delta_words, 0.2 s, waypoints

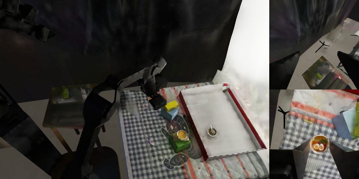R 84 714 531, 19 98 10, 43 0 -90, 37. L -400 477 740, 45 63 63, 81 0 -58, 86. Camera 769, 0 77 64, 100 0 0

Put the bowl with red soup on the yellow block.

R right 1 up 7 near 1 tipaway 0 close 9 L right 0 tipaway 0 open 1
